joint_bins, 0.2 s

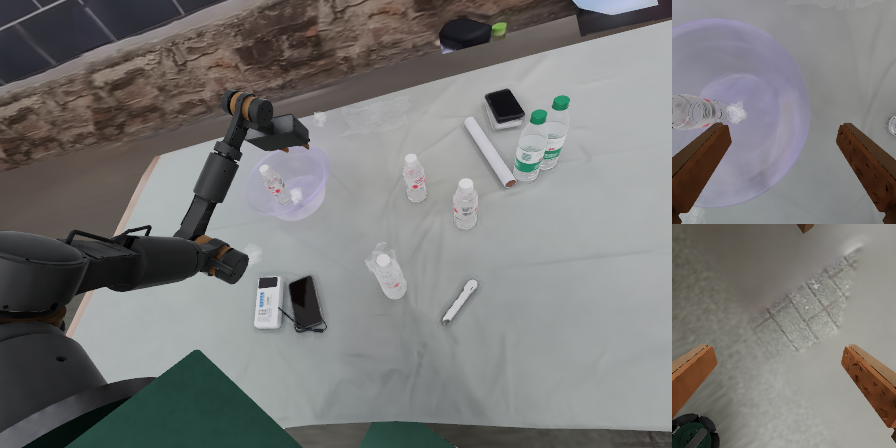R joints 116 -88 73 76 -9 -50 -157, 449 -430 -43, 41 -2 -91, -3 -100 1, 72. L joints -140 -66 91 -91 -14 88 -26, 674 681 261, 40 18 -90, 44 -90 2, 59. Base. Head 36 59. Camera 265 31 833, 32 53 -79, 54 -79 -31

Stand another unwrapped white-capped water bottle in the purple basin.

128 128 128 128 128 128 128 255 129 116 144 120 138 123 126 216 128 128 128 128 128
